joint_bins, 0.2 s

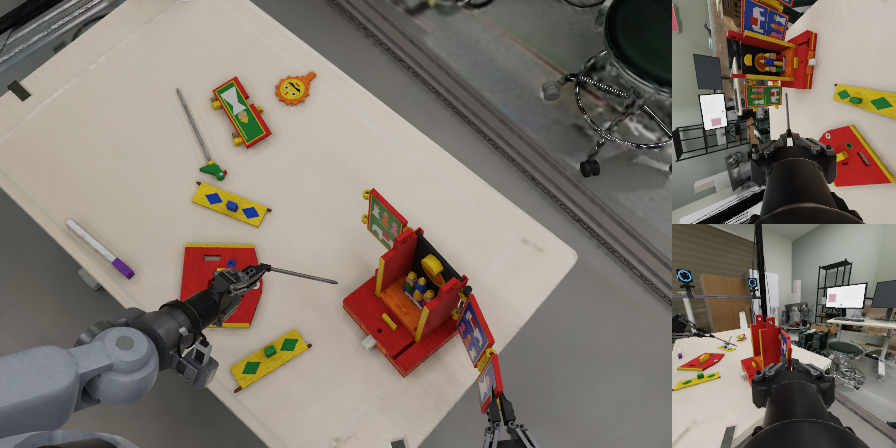R joints -64 69 5 98 12 -7 -30, 466 52 153, 59 78 -21, 80 -61 0, 8. L joints 124 -45 -49 -122 39 19 1, 339 420 145, 84 11 -53, -53 -8 -85, 10. Camera 106 -6 1335, 28 31 -91, 74 -67 0

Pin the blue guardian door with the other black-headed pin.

128 128 128 128 128 128 128 0 118 151 145 112 166 150 154 0
